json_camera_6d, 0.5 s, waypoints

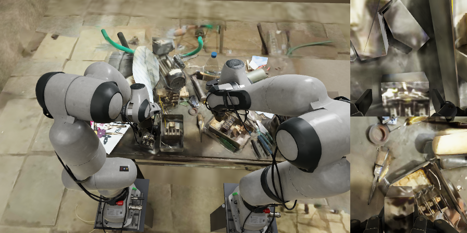R 229 -19 1119, 0 52 85, 94 -30 18, 40. L -148 119 1195, 6 72 69, 95 18 -26, 89. Camera 1115, -1 -51 -86
{"right": {"position": [0.229, -0.019, 1.119], "rotation": [-0.345, -0.801, 0.489, 0.939, -0.296, 0.177], "gripper": 0.040}, "left": {"position": [-0.148, 0.119, 1.195], "rotation": [0.311, -0.668, 0.676, 0.949, 0.177, -0.262], "gripper": 0.089}}

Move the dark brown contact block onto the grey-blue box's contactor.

{"right": {"position": [0.150, 0.001, 1.103], "rotation": [0.286, -0.829, 0.481, 0.958, 0.245, -0.146], "gripper": 0.000}, "left": {"position": [-0.144, 0.120, 1.199], "rotation": [0.306, -0.666, 0.680, 0.950, 0.170, -0.261], "gripper": 0.089}}
